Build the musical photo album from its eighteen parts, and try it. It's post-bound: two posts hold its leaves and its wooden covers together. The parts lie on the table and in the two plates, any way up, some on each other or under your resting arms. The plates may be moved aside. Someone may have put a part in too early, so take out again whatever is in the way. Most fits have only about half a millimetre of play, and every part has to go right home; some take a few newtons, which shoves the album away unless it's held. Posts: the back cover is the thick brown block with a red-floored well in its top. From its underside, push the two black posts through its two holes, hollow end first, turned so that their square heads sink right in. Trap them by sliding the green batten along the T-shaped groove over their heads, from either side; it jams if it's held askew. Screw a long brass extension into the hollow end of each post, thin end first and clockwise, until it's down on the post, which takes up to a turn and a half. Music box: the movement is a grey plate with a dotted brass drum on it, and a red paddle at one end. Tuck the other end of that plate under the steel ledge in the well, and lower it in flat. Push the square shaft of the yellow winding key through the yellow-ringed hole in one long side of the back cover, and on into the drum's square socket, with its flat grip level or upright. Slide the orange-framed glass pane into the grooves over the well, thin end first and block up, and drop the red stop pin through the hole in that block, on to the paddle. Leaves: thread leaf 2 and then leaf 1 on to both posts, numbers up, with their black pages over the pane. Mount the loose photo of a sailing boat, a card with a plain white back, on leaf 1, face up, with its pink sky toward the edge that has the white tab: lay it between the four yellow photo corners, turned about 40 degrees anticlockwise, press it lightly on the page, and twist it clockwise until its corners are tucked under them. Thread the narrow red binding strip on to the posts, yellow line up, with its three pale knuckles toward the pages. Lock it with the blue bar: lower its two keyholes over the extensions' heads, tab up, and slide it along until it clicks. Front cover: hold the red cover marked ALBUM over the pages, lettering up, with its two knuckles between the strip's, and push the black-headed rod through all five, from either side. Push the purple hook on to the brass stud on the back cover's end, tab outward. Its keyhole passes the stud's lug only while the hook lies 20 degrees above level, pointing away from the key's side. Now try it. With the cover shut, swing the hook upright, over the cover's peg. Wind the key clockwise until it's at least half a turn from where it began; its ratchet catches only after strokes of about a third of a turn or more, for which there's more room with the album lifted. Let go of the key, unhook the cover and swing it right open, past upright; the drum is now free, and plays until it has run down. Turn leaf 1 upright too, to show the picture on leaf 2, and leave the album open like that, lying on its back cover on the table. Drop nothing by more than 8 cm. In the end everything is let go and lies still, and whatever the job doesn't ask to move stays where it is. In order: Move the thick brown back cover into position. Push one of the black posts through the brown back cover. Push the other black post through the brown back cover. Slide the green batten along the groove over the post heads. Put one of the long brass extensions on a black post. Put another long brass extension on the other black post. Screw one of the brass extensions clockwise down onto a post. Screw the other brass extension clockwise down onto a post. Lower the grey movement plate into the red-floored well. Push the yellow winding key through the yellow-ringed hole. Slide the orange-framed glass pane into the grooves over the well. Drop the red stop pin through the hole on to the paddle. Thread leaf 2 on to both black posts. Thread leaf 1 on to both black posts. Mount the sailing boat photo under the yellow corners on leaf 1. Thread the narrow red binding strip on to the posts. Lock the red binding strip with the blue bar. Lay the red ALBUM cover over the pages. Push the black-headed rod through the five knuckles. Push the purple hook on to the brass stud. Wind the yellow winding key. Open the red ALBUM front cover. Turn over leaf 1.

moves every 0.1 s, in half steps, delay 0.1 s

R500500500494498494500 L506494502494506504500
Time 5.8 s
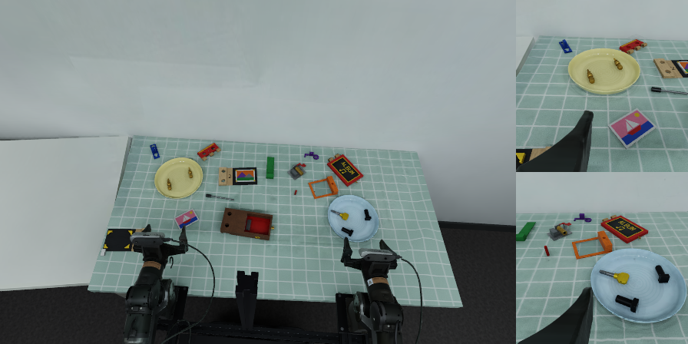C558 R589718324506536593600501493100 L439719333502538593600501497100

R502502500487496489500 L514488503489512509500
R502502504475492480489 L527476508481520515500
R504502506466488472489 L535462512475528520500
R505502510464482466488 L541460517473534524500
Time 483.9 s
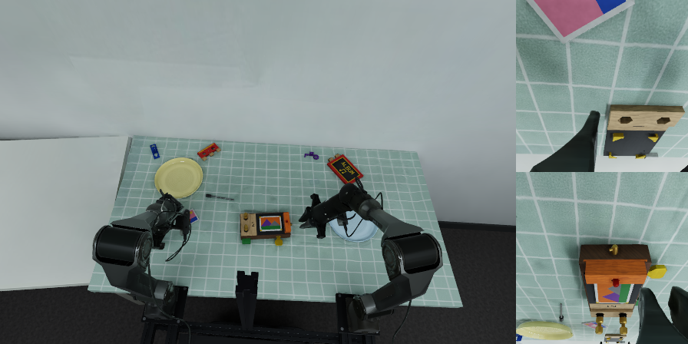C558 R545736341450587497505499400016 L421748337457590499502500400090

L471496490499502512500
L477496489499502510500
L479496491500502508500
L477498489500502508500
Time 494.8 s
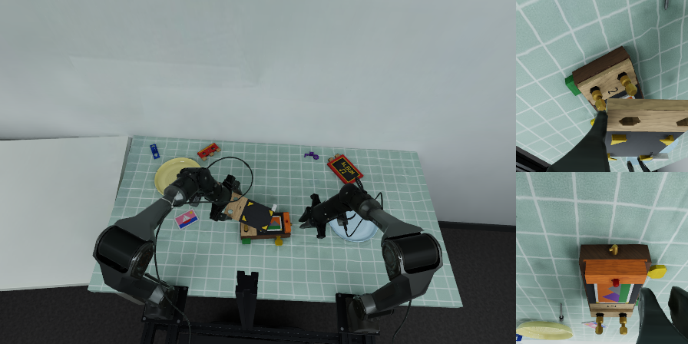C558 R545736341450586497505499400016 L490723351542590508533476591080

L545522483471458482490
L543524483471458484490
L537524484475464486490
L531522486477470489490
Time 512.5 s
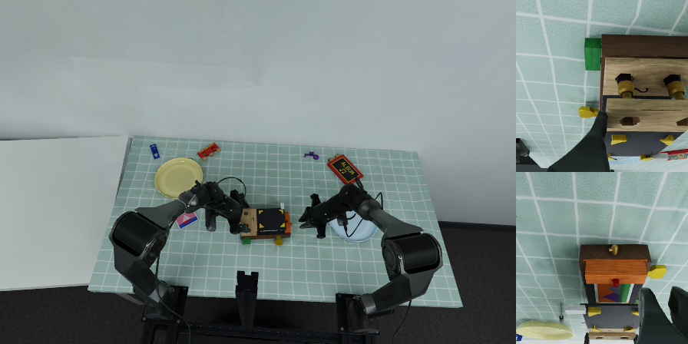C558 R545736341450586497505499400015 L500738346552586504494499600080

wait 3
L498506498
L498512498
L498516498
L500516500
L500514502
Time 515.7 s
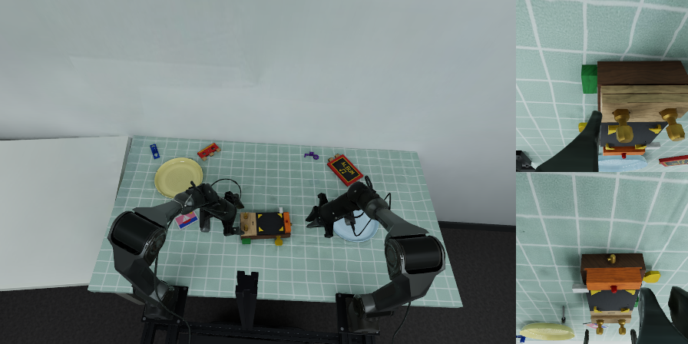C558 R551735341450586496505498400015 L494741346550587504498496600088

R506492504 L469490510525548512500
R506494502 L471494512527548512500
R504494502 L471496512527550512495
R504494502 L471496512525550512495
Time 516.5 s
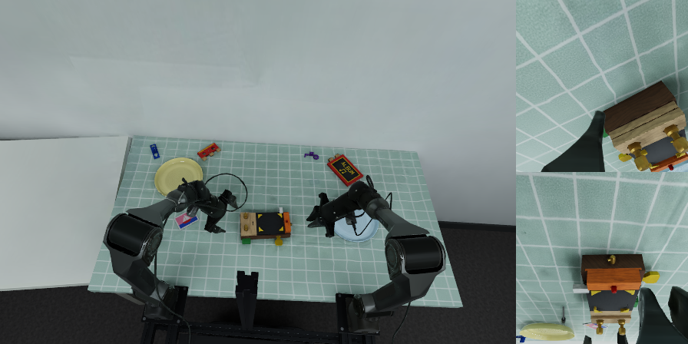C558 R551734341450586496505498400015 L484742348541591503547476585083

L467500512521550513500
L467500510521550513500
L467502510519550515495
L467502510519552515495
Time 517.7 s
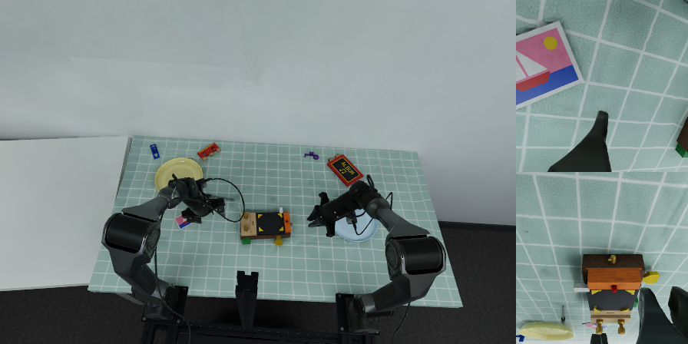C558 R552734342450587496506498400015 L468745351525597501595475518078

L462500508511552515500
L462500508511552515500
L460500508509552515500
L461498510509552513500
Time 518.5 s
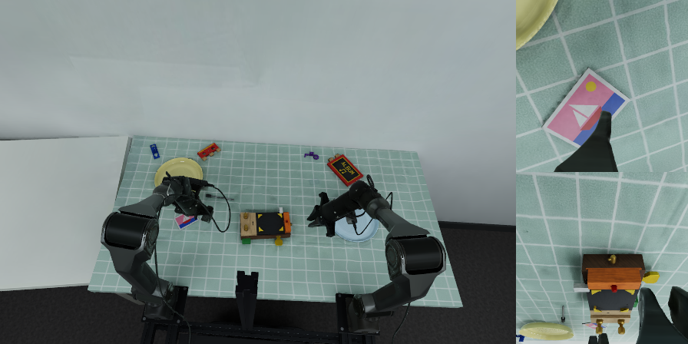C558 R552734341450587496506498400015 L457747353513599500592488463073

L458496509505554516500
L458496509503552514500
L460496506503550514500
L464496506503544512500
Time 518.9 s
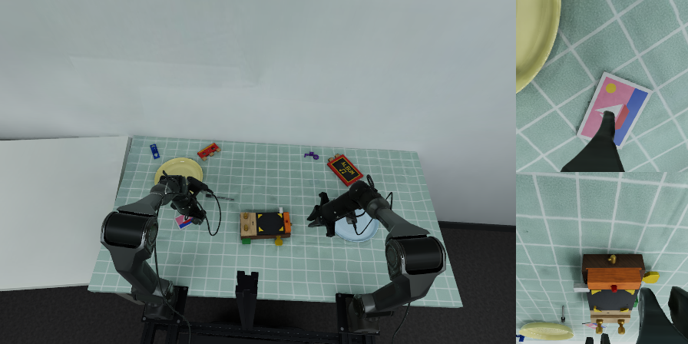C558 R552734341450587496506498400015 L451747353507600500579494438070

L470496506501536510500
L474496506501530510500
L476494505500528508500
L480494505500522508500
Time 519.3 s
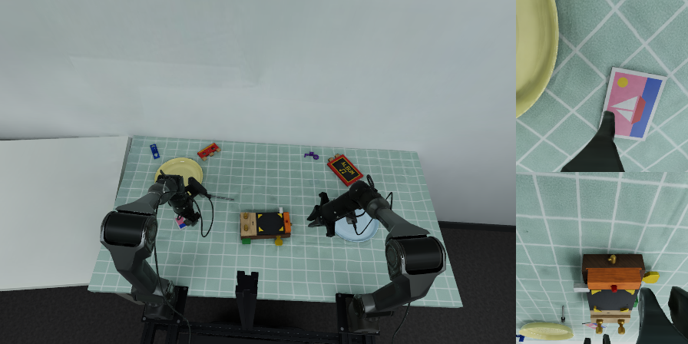C558 R552734341450587496506498400015 L447748353503600499564498423070

L480494505500520506500
L482494505500518506500
L484494505500516506500
L486494505500512506500
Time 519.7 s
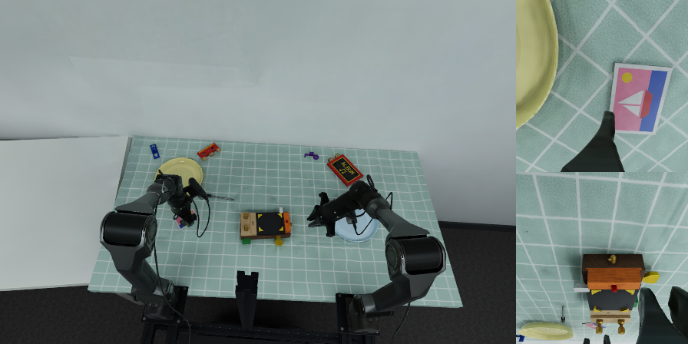C558 R552734341450587496506498400015 L445748353501600499558499418070

L488494505500508504500
L490494505500506504500
L492494504500506504500
L492494504500506504500
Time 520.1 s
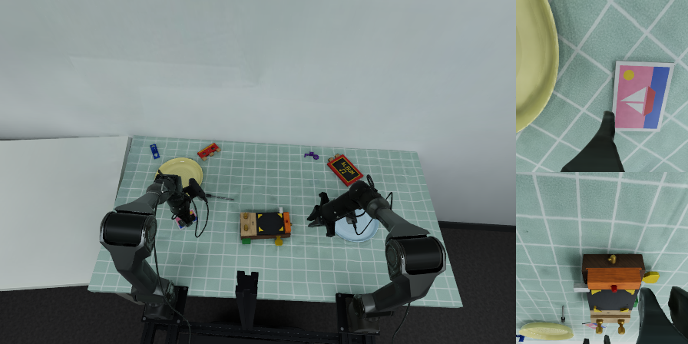C558 R552734341450587496506498400015 L444748353500600499555499416070

L492494504
L494494504
L494494504
L494494504
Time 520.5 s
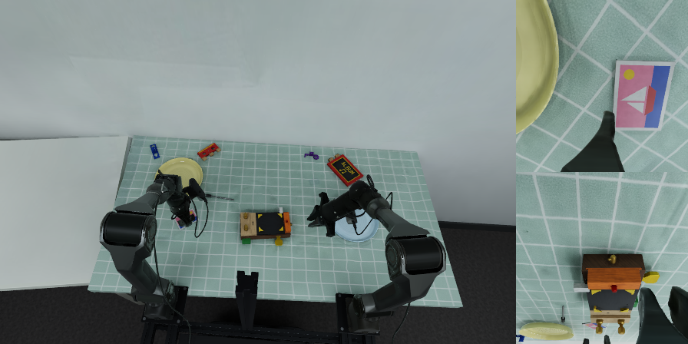C558 R552734341450587496506498400015 L444748353500600499554500416070

L494494504
L494494504
L496494504
L496496504
hold
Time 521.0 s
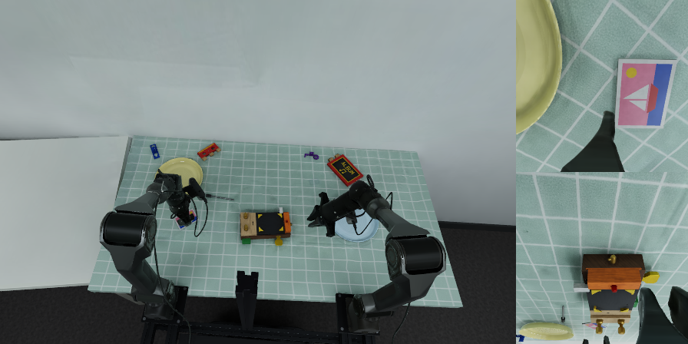C558 R552734341450587496506498400015 L443747354499600499553500415070

hold
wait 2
L502516500
L502528502
L504532502
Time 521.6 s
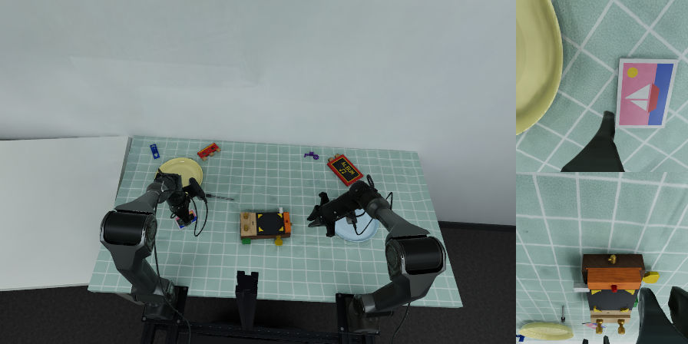C558 R552734341450587496506498400015 L443748354498600499553500415070

L504532500500498500500
L504530498
L504526498
L504520496
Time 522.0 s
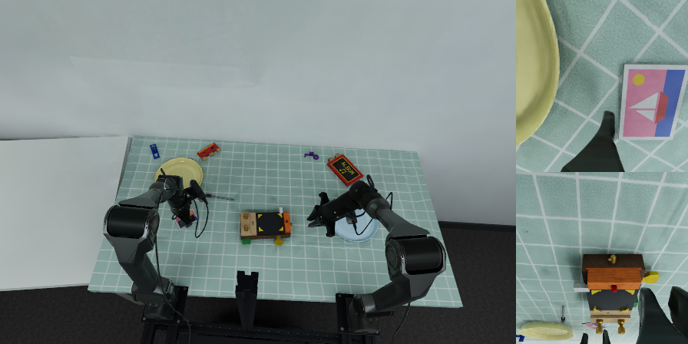C558 R552734341450587496506498400015 L443752354498600498553499415070

L504518496
L504520496
L504516496
L504514496
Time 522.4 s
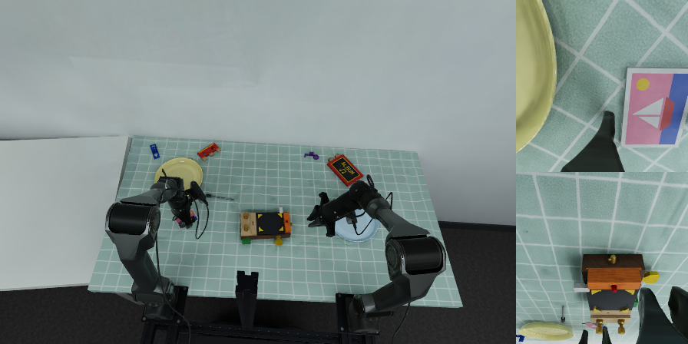C558 R552734341450587496506498400015 L443755355498600498553499415070

L504514494
L504514494
L504512494
L506508494
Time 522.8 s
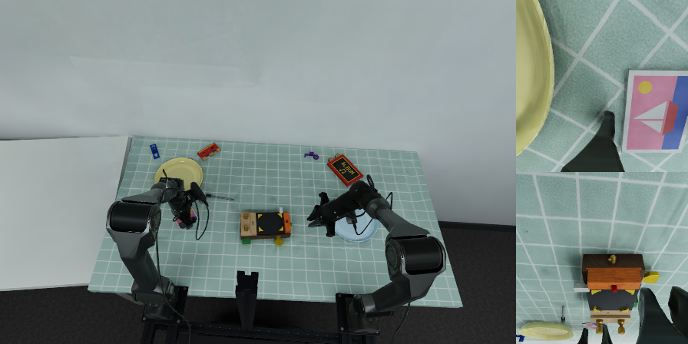C558 R552734341450587496506498400015 L443756355498600498553499415070

L506506494
L504506496
L504506496
L504506496
L506506496
L504506496
L504504496
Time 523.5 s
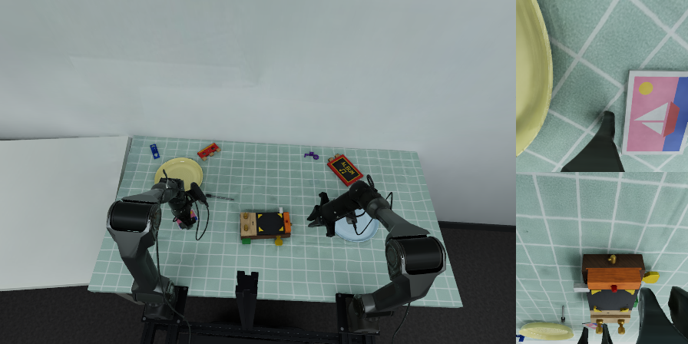C558 R552734341450587496506498400015 L443756354498600498553499415070

L504504496
L504504496
L504504496
L504504496
L504504496
L504502496
L502502496
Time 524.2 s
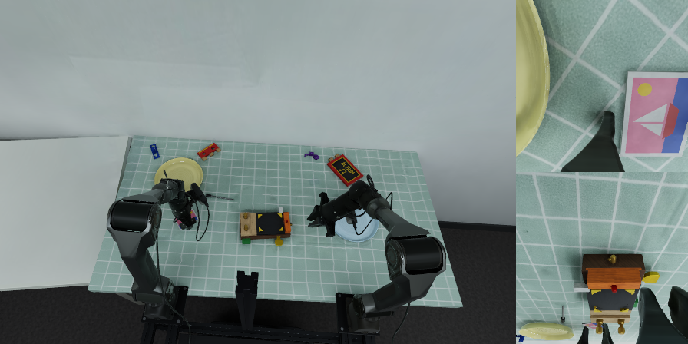C558 R552734341450587496506498400015 L443757354498600498553499415070

L502500498
hold
L500500498
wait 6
L500500498500500500472
L500500498500500500472
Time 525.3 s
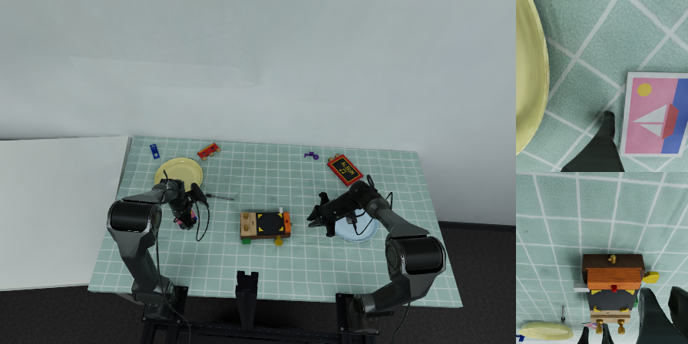C558 R552734341450587496506498400015 L443757354498600498553500415064

L500500498500500500485
L500500500500500500490
L500500500500500500490
L500500500500500500490
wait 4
L500476498
L500454498
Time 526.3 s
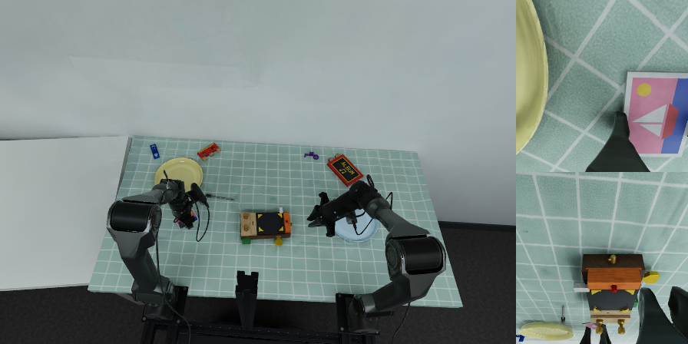C558 R552734341450587496506498400015 L443757354498600499553500415053

L513432513
L524420529504500500490
L547414553510498497490
L564412564514496497490
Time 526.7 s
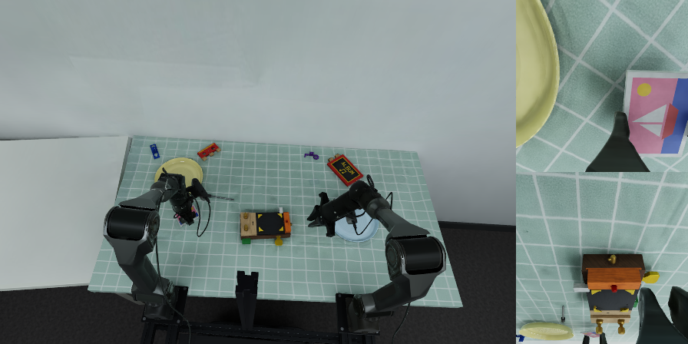C558 R552734341450587496506498400015 L446748356498600499553500415053

L580414563514494495490
L590414559514492495490
L587426543510492495490
L582438531508492496490
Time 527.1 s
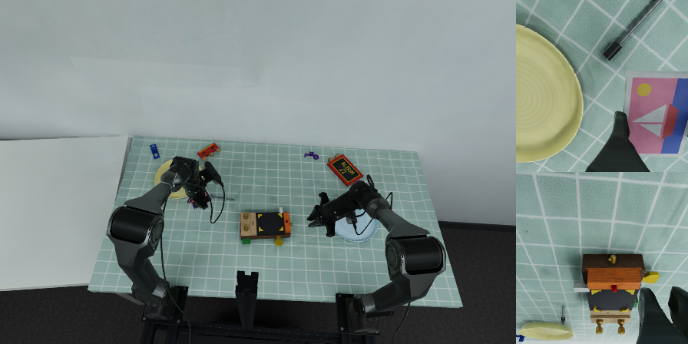C558 R552734341450587496506498400015 L459736366501600507554505416053

L571450522504494496490
L573456515504494496490
L577458509502494496490
L577462507502494496490
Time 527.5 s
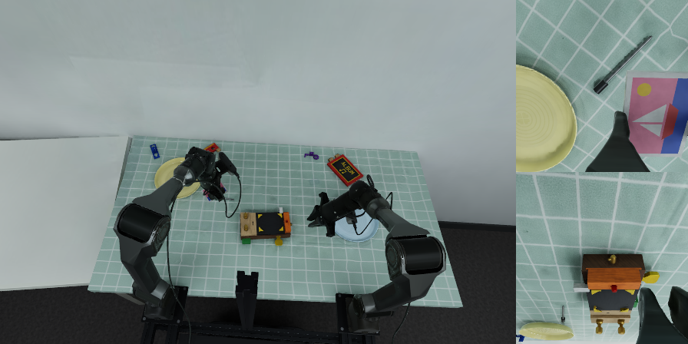C558 R552734341450587496506498400015 L473728369503599510556506417053

L578468499500494496490
L582474495500492496490
L580478491500492496490
L579486485498492498490
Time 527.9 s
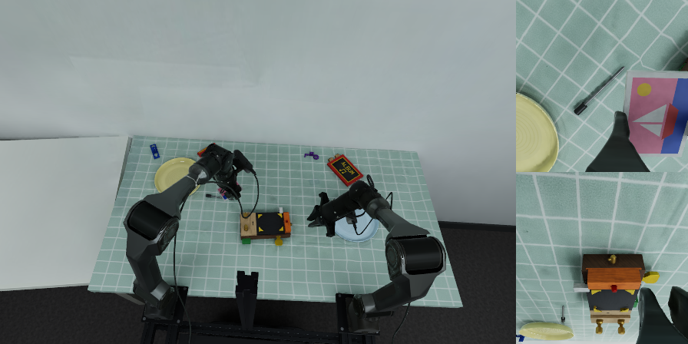C558 R552734341450587496506498400015 L487725368504599509558505419053

L581494479498494498490
L577498477496494498490
L576506473496494500490
L574510471496492500490
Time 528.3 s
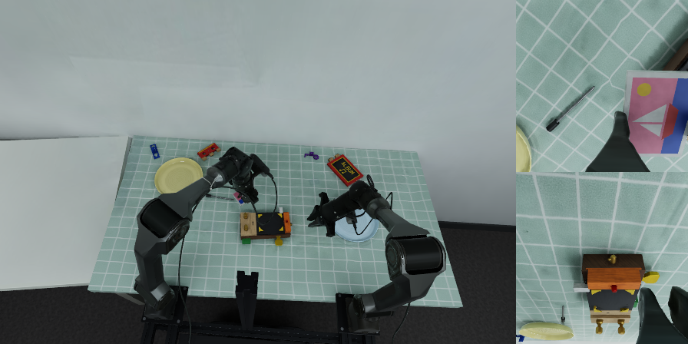C558 R552734341450587496506498400015 L498726364504600507559503419053

L570514470496492500490
L566520466496494502490
L562526460494494504490
L556526460494494504490
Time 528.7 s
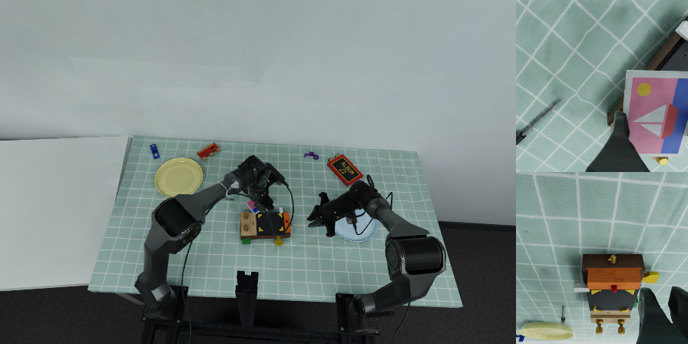C558 R552734341450587496506498400015 L509731358503600504561502421053

L546526463494494504490
L536522470496494504490
L529516476498494504490
L521506487
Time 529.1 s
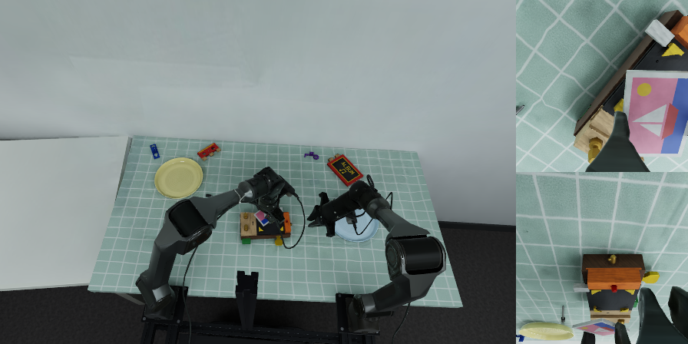C558 R552734341450587496506498400015 L516738351499600500562501422053

L516504493
L514504497500498500490
L512508497
L510506499
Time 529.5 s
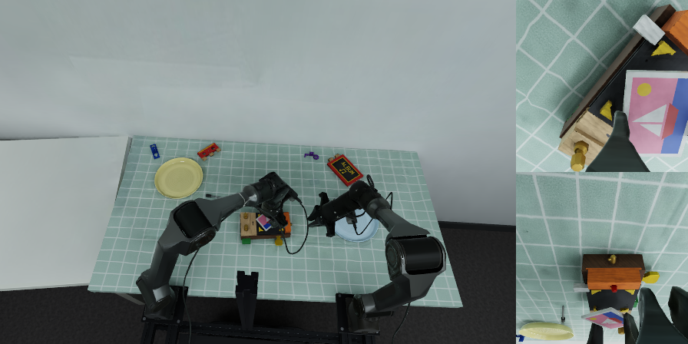C558 R552734341450587496506498400015 L517740348496600499563501422053

L510504501
L510506503
L508506503
L506506504
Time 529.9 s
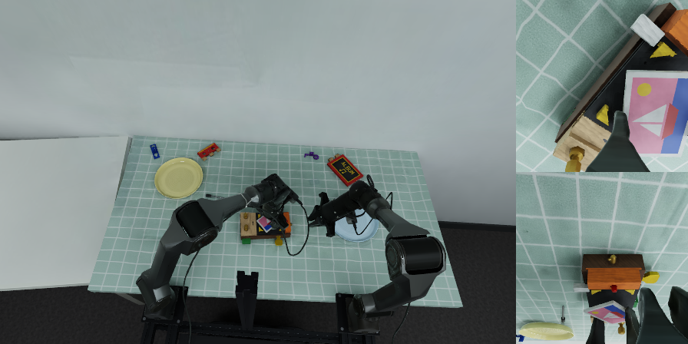C558 R552734341450587496506498400015 L518742348496600499563501422053

L506506504
L506504504
L504502504
L504500504
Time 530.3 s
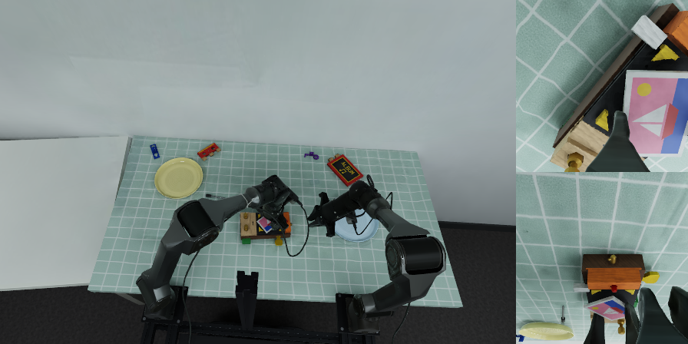C558 R552734341450587496506498400015 L518743348496600499563501422053

L504498504
L504496504
L504496504
L504496504
L504496504
L504496504
L504496504
L504496502
L504496502
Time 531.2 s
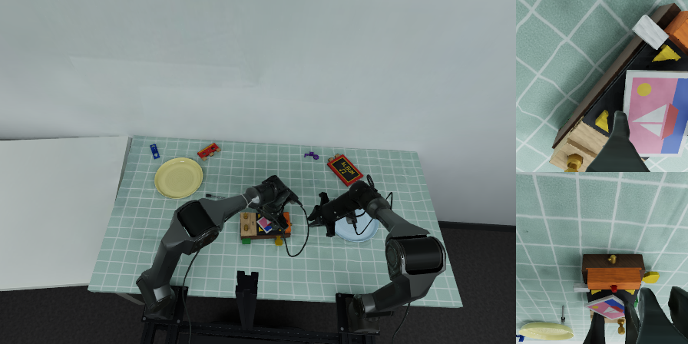C558 R552734341450587496506498400015 L518744348496600499563501423053

L504496502
L504496502
L504496502
L504496504
L502496504
hold
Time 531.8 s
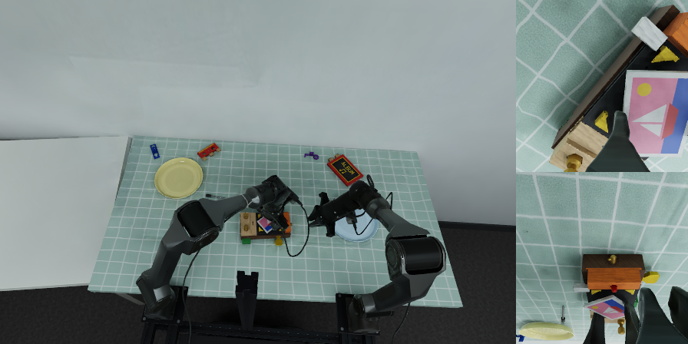C558 R552734341450587496506498400015 L518743348496600499564501423053

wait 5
L500502502
L500504500
L502506500498500500490
L502508498
L500508498
L500506498
L500506498
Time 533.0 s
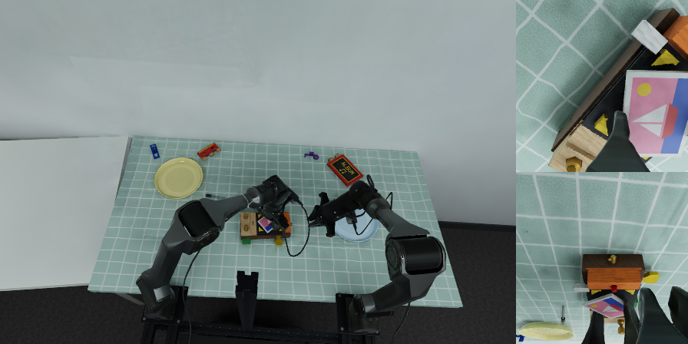C558 R552734341450587496506498400015 L519744348497600499563501423053

L500506498
L500504498
L498504498
L498504498
L498504498
L498504498
L498504498
L498504498
L498504498
L498504498
L498502498
hold
hold
L498502496
L498500496498500502490
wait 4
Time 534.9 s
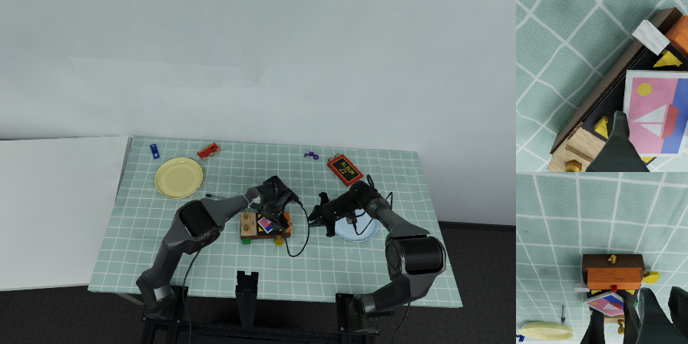C558 R552734341450587496506498400015 L519745348496600499563501423053

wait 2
L500500500
L502502498498500498490
L500504498
L500506498
L500510500
L498512500
L496512500
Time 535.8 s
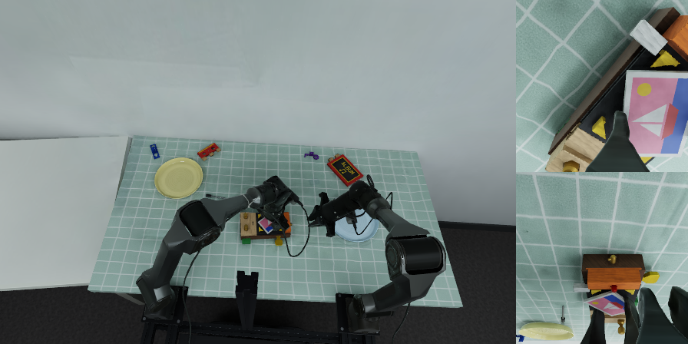C558 R552734341450587496506498400015 L519745348496600498563501423053

L498512500
L498512500
L498512500
L496510500
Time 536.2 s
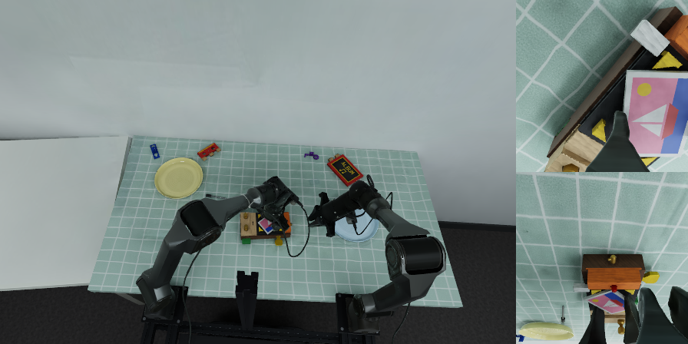C558 R552734341450587496506498400015 L519746348496600498563501423053

L496508500
L498508500
L498506498
L498506500
L498506500
L498506500
L498506500
L496506500
L496506500
L498504500
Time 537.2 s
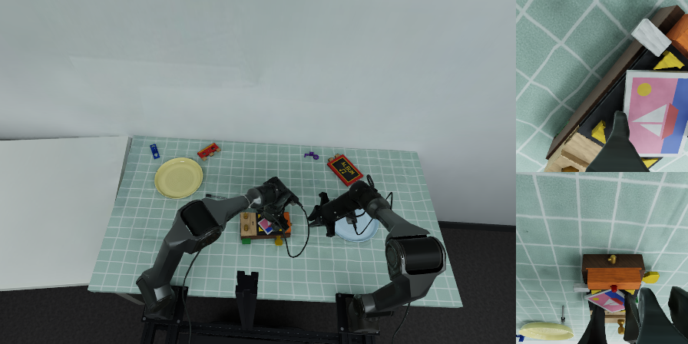C558 R552734341450587496506498400015 L519747348496600498563501423053

hold
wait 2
L498504502500508500490
L498506502500516500490
L498504502500526500490
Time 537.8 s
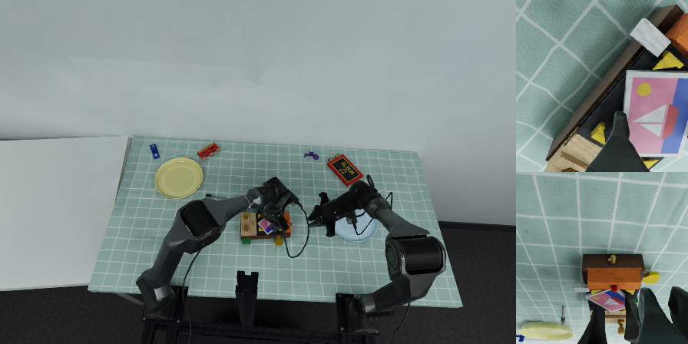C558 R552734341450587496506498400015 L519747348496600498562500421053

L498504502500532500490
L498504502500536500490
L498504502500536500490
L498504502500534500490
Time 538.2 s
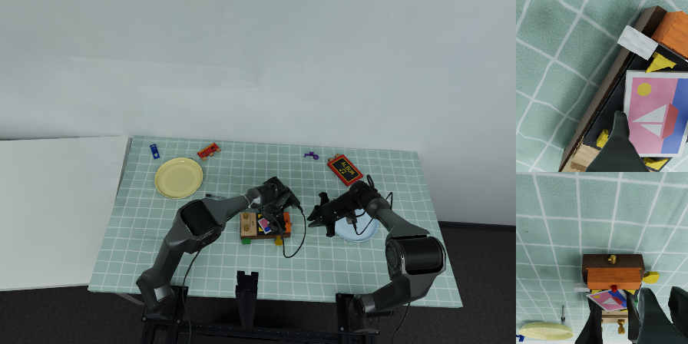C558 R552734341450587496506498400015 L519747348496600498545500411053

L500504500500532500490
L500504500500526500490
L500504500500520500490
L498504502500516500490
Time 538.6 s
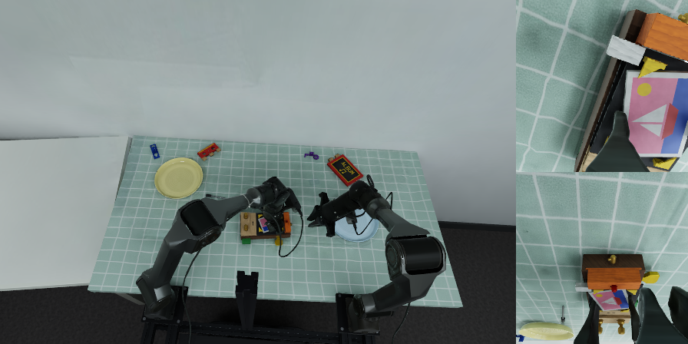C558 R552734341450587496506498400015 L519747348497600498533499405053

L498504502502514500490
L498504502502510500490
L498504502500506500490
L498502502
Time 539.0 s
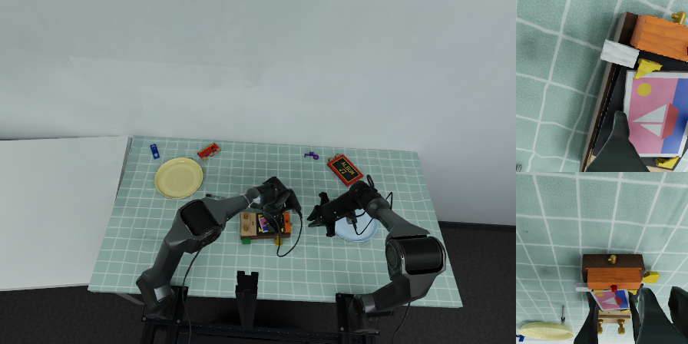C558 R552734341450587496506498400015 L519747348497600498527499404053

L498502502502506500490
L498504502
L498504502
L498502502
L498502502
L498504502
L498502502
L498502504
L498504504
L498502502
L498504502
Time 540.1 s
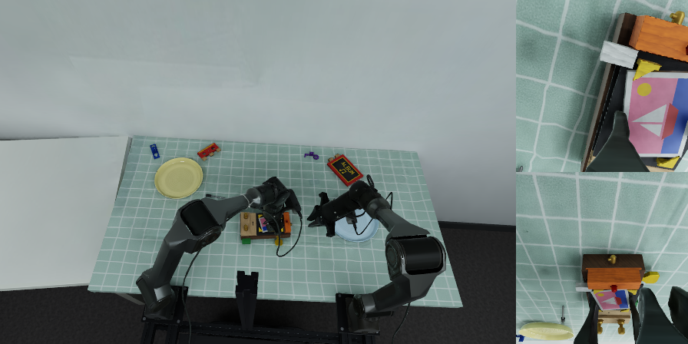C558 R552734341450587496506498400015 L519747348497600498526499403053

L498502502
L498502502
L498504502
L496502504502512500490
L496502504502520502490
L496502504502528502490
L496502504502532502490
L496502506502528502490
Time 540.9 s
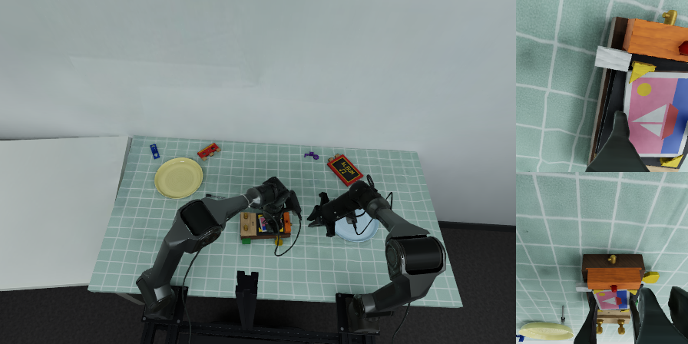C558 R552734341450587496506498400015 L519747348497600498517499401053

L496502506502522502490
L496502504502516502490
L496502504502512502490
L496502504502510502490
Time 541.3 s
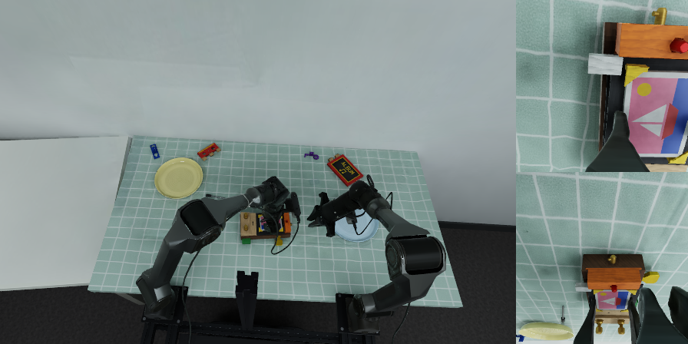C558 R552734341450587496506498400015 L519747348497600498507499400053

L496502506502510502490
L496502506502508500490
L498502506502508500490
L498502504
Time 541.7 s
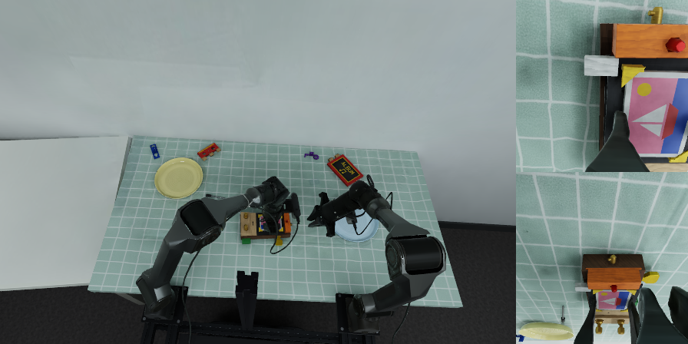C558 R552734341450587496506498400015 L519747348496600498504498400053

L498502504
L498502504
L498502504
L498502504
L498502504
L498502504
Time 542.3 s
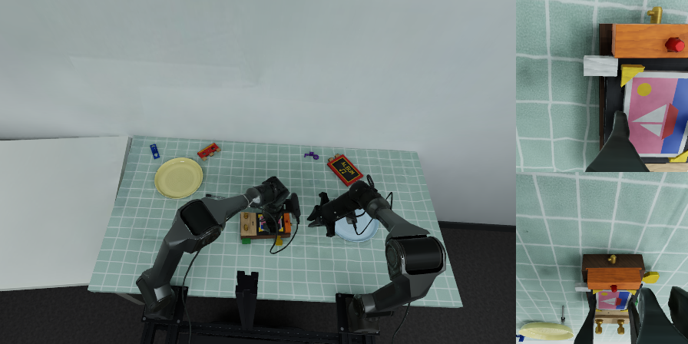C558 R552734341450587496506498400015 L519747348496600498503498400053

L498502504
L500502504
hold
hold
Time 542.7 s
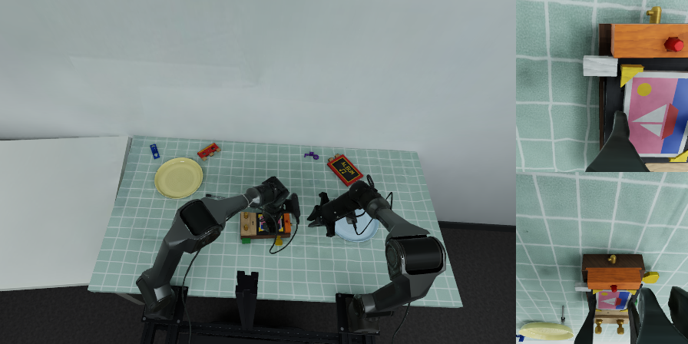C558 R552734341450587496506498400015 L519747348497600498502498400053

hold
L500500502
L500500500
L500500500500500500514
L500500500500500500508
hold
